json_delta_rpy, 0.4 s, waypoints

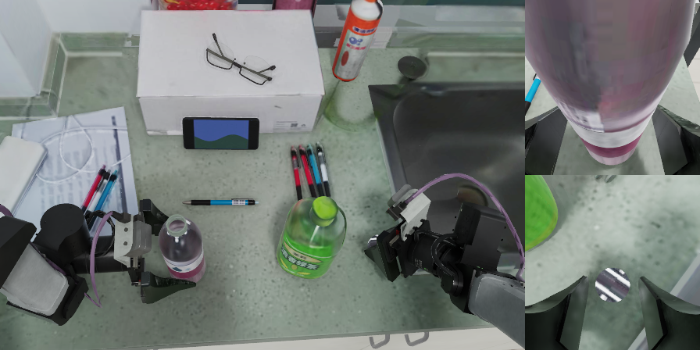R 280 -283 23, 62 52 -59, 64 -77 0, 52. L 245 64 62, 7 -99 -8, -100 -7 -1, 87. Camera 3 0 805, 47 -8 -88, -4 -100 7

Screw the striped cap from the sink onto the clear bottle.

{"right": {"position": {"x": 0.1, "y": 0.1, "z": 0.1}, "rotation": {"roll": 0.0, "pitch": -0.1, "yaw": 0.1}, "grip": 0.12}, "left": {"position": {"x": -0.4, "y": -0.2, "z": 0.1}, "grip": 0.52}}
